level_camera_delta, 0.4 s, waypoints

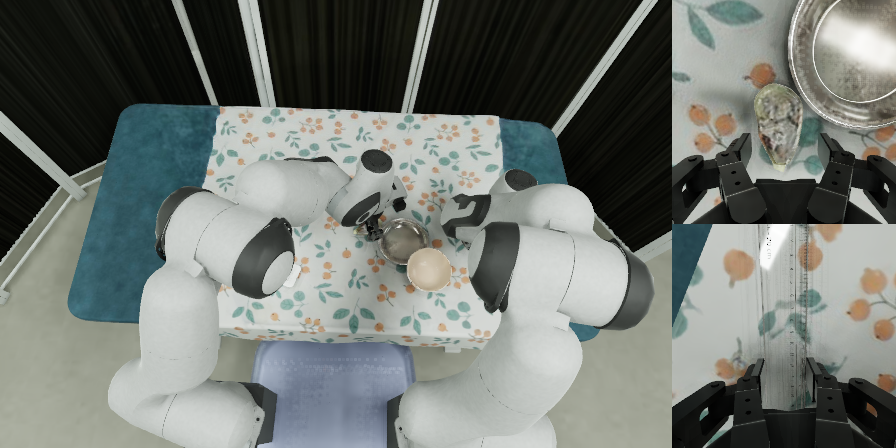R 393 1117 475, 0 100 0, -88 0 -48, 34. L 90 1114 519, 0 100 -1, 36 -1 -93, 60. Camera 1144, 0 90 43, 100 0 0

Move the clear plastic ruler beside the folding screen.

R502507503500500500489 L504511507501499500501
